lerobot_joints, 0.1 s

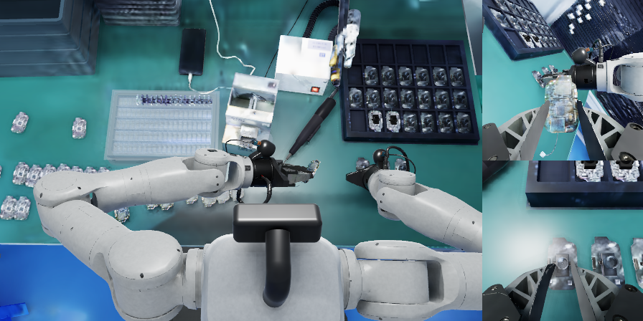R joints -83 -5 38 -125 96 14 -40, 329 -301 20, 50 0 -87, -1 -100 0, 25. L joints 41 -40 1 -118 -100 11 -1, 279 -116 148, 11 -92 -36, -58 -36 73, 36. Camera -45 48 1195, 32 0 -95, 1 -100 0
{"right_j1.pos": -82.9, "right_j2.pos": -5.3, "right_j3.pos": 37.7, "right_j4.pos": -124.7, "right_j5.pos": 96.0, "right_j6.pos": 14.0, "right_j7.pos": -40.3, "right_grip.pos": 30, "left_j1.pos": 41.2, "left_j2.pos": -40.1, "left_j3.pos": 0.6, "left_j4.pos": -117.9, "left_j5.pos": -99.9, "left_j6.pos": 11.0, "left_j7.pos": -0.6, "left_grip.pos": 44}

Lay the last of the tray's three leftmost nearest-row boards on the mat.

{"right_j1.pos": -81.8, "right_j2.pos": -1.0, "right_j3.pos": 39.1, "right_j4.pos": -128.2, "right_j5.pos": 99.5, "right_j6.pos": 14.3, "right_j7.pos": -40.5, "right_grip.pos": 31, "left_j1.pos": 45.5, "left_j2.pos": -41.4, "left_j3.pos": -0.8, "left_j4.pos": -115.5, "left_j5.pos": -105.3, "left_j6.pos": 5.5, "left_j7.pos": -4.8, "left_grip.pos": 28}
